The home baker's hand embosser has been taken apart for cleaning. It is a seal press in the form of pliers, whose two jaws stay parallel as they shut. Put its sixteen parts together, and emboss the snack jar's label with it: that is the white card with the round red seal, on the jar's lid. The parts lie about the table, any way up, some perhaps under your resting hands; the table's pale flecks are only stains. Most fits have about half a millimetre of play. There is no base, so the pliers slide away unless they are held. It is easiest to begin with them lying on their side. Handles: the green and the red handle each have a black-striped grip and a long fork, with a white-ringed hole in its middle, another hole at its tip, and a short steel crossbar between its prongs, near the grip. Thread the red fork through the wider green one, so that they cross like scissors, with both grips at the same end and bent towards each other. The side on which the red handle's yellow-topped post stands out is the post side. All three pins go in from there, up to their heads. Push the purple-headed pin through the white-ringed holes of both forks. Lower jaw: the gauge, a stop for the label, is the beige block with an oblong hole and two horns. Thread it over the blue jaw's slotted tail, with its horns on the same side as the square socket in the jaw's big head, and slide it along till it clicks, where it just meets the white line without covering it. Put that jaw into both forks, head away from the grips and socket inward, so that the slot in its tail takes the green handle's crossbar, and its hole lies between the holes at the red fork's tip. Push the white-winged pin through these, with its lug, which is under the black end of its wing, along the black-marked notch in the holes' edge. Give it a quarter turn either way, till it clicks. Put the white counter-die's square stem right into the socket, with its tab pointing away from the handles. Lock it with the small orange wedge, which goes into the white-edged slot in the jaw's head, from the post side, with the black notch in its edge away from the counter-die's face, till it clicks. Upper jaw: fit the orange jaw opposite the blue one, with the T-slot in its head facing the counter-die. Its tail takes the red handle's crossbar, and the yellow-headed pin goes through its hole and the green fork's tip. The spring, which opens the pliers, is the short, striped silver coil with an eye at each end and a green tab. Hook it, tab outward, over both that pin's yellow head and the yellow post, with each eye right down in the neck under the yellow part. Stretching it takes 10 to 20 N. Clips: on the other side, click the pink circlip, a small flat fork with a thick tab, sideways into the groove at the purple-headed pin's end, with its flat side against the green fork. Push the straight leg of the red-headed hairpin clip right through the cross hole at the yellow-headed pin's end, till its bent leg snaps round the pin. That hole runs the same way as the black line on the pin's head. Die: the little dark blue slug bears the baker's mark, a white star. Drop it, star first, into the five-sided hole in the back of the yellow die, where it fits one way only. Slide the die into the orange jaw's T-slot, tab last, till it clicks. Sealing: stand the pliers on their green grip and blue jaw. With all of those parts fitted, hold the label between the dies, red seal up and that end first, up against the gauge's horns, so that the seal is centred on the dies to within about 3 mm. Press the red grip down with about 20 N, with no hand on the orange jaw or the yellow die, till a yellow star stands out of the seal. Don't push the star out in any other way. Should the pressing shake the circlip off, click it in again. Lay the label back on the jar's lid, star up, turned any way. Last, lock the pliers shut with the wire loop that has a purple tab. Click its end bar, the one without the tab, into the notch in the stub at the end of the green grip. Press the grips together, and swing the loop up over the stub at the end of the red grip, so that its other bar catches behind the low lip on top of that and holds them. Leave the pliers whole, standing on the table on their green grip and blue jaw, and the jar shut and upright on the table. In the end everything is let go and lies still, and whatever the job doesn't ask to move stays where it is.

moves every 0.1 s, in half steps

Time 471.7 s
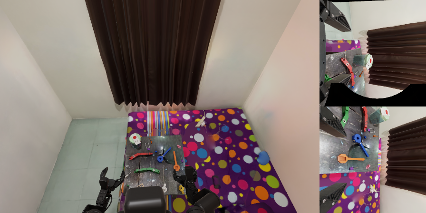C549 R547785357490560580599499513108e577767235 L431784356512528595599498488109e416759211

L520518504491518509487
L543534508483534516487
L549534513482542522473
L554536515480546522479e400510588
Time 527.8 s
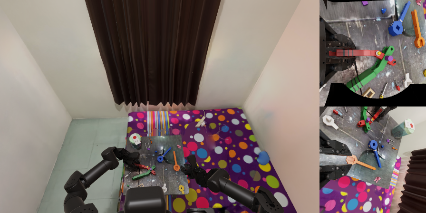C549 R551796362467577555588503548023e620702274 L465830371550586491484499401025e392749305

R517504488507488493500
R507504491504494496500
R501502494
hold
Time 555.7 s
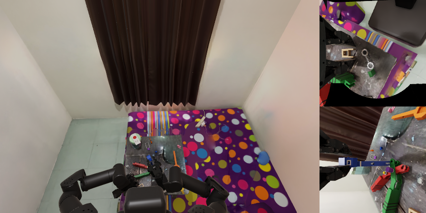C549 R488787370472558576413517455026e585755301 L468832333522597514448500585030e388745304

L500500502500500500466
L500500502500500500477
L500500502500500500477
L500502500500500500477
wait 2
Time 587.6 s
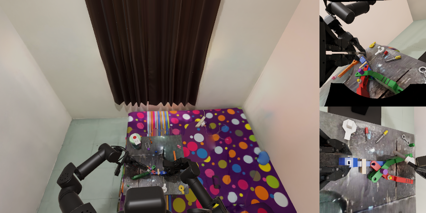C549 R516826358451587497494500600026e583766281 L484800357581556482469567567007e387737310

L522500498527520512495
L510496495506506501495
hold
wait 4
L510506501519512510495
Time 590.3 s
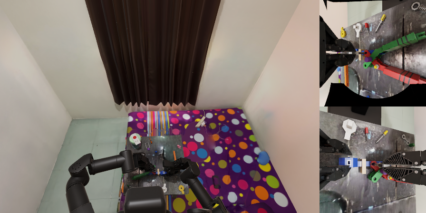C549 R516826358451587497494500600026e583766281 L496810358548588503494500600007e398731321

L504508498498492504495
L504506500
L502510500
L500510500
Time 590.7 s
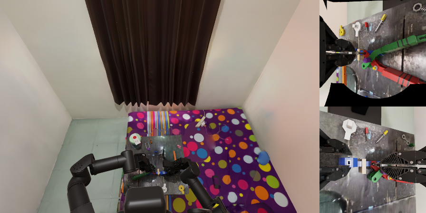C549 R516826358451587497494500600026e583766281 L496812358547588504492500600007e399732321

L500508498
hold
hold
hold
L500508500
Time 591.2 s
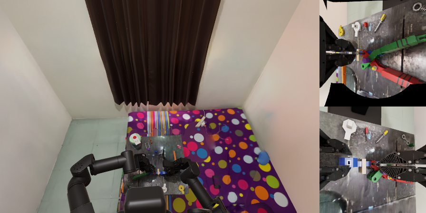C549 R516826358451587497494500600026e583766281 L496812358547588504492500600007e399733321

L500512500
L500514498
L502508500
hold
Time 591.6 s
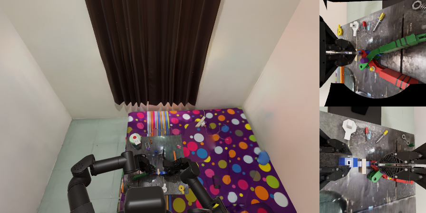C549 R516826358451587497494500600026e583766281 L496814358547588504492500600007e400733321

hold
hold
L500508500
L500514500
L500516500
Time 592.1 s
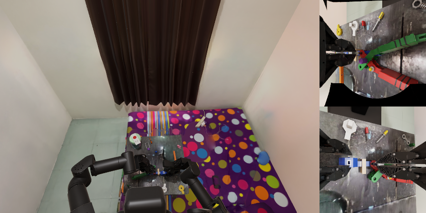C549 R516826358451587497494500600026e583766281 L496816358547588504492500600007e400734321

L500516500
L500516500
L500516500
L500512500
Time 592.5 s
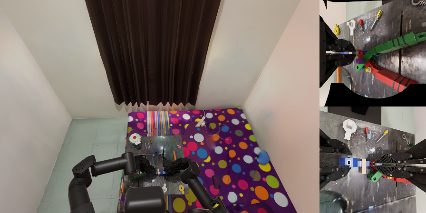C549 R516826358451587497494500600026e583766281 L496819358547588504492500600007e400735321

L500506500
hold
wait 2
L500500500500484500495
L500500500500468500495
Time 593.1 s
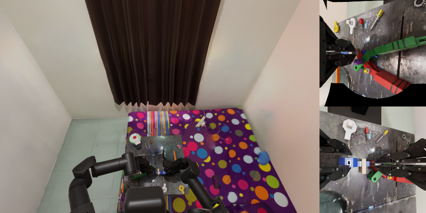C549 R516826358451587497494500600026e583766281 L496820358546588508484500599007e401737319

L500498498500466500495
L500498498500466500495
L502498498500464498495
L502498498500464498495
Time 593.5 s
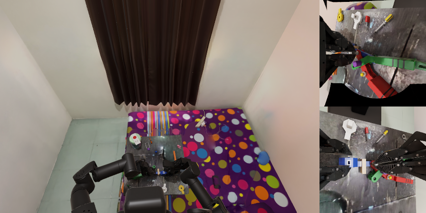C549 R516826358451587497494500600026e583766281 L496820358542588520459499591007e402746315

L502498498498466498495
L502498500498466498495
L502498500500464498495
L502498500500464498495
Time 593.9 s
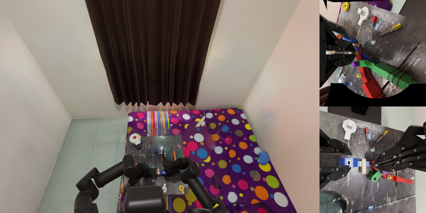C549 R516826358451587497494500600026e583766281 L496819358536588531437499577007e406755308

L502500498498464498495e514530477
L502500500498464498495e512524477
L502500500500466498495
L502500500500466498495
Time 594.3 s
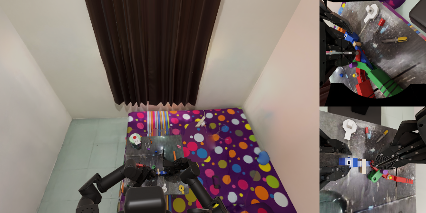C549 R516826358451587497494500600026e583766281 L496820358527588539419499558007e410762303

L502500500500464498495
L502498498500464498495
L502498498500464498495
L502498500500466498495
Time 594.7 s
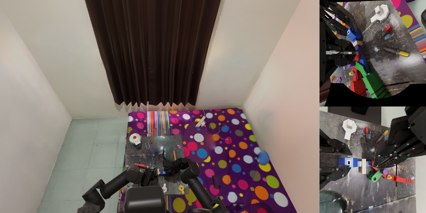C549 R516826358451587497494500600026e583766281 L496820358516588545406499535007e415768297

L502500500500466500495
L502500500500464500495
L502498500500464498495e523512486
L502498500500466498495e521508490
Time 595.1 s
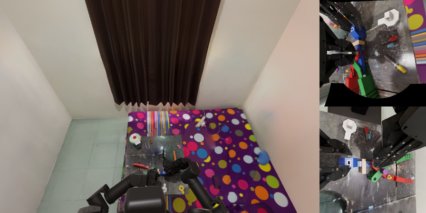C549 R516826358451587497494500600026e583766281 L496819358504588547400499509007e421771292

L502498500500466500495
L502500500500466498495
L502500500500480498495
Le501498506
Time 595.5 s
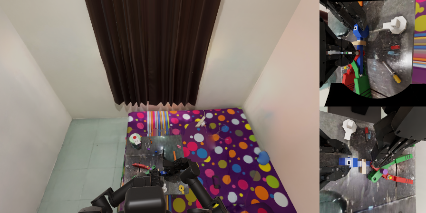C549 R516826358451587497494500600026e583766281 L496820358495588547400499490007e426773289

Le493494511
hold
hold
hold
hold
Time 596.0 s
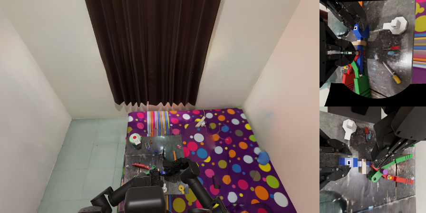C549 R516826358451587497494500600026e583766281 L496819358495588547401499490007e425773290

hold
R500500500500500500514 L500498502500500500514
R500500500500500500511 L500498502500500500509
R500500500500500500509 L500500502500500500506
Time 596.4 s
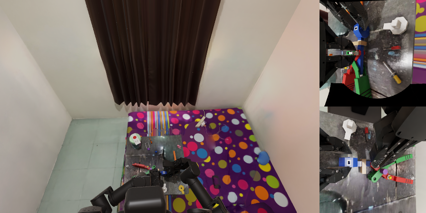C549 R516826358451587497494500600033e583766281 L496819358495588547400500490014e425773291

hold
hold
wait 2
R512476501
R526452502
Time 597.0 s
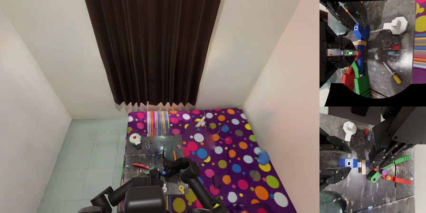C549 R517823358451587496493501600036e584766280 L496819358495588547400499490015e425773291

R541446506504512502500
R543452506504522504500 Le487492515
R548462502503536506500 Le486490519
R553466503505548508500e519500440 L496500502
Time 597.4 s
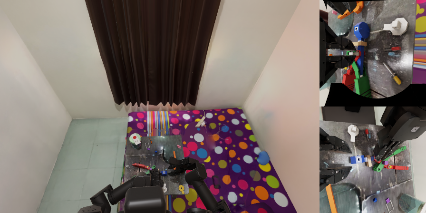C549 R525814359449586506509499600036e588765275 L497819358495588547401500490015e424772293

R556466499505554508500e510504433
R560464496503556508500
R558464501505558510500
R558464501505558510500 Le487490515
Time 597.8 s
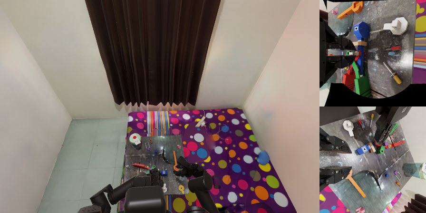C549 R538806360452582533553497585036e586767261 L497819358495588547401500490015e423771293

R558464499505556510500 Le486488519
R557462503505556510500
R546468502503546508500
R536472501505536508500
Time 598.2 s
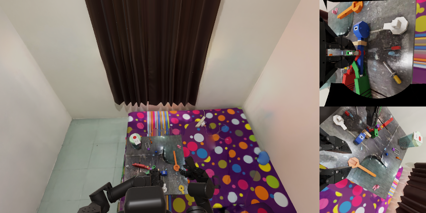C549 R548800361462579549578499562036e579771255 L496819358495588547401499490015e422770296

R526482502504524504500
R516490501502516502500 Le491490513
R508494501500508502500 Le491490513
R502496500
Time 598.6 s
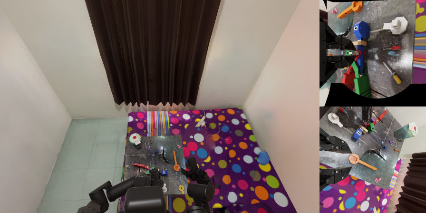C549 R552797361467577555586500552036e576772254 L496820358495588547401499490015e421769297

R502496502
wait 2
L503474486498502498500
L504448474498502496500
L508446477488506483500
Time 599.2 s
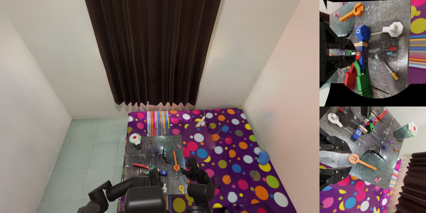C549 R552797361467577555586500551036e576772255 L498814354499590544400503492015e419768298

L508460483477510472500
L500472496479508474500e452472521
L502476500482508476500e454470522
L500480500480510476500
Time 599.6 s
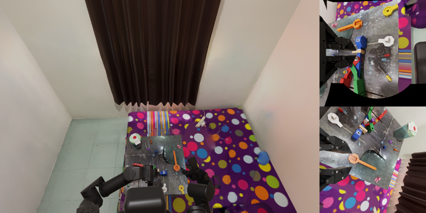C549 R552797361467577555586500551036e576772255 L500808350521594527402522498015e411764300

L502482500475510472500
L498484504473508468500
L500482504473508468500
L498486502471506469500
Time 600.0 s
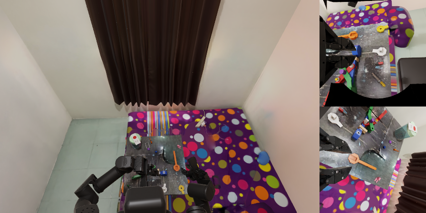C549 R552797361467577555586500551036e576772255 L502804348545589505411545499015e405760302

L500486502471506469500
L498488502469504469505
L502488500467502467505
L504490500460498464506
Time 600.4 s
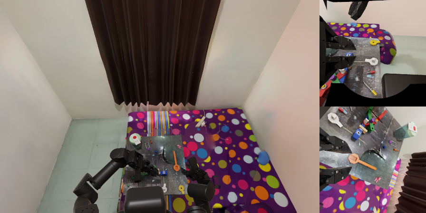C549 R552797361467577555586500551036e576772255 L503801347566573482425565488018e405758305

L508490497456498462500
L506494497456494464500
L508496495455492466500
L507498491453490468500
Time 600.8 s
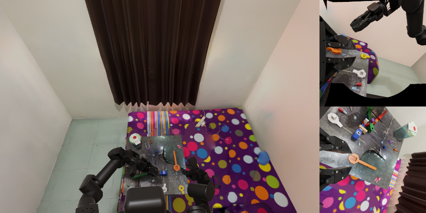C549 R552797361467577555586500551036e576772255 L504797346584543466446575462021e411759307

L509500491453488470500
L509502491453486474500
L511504487452484476500
L511504485450480479505
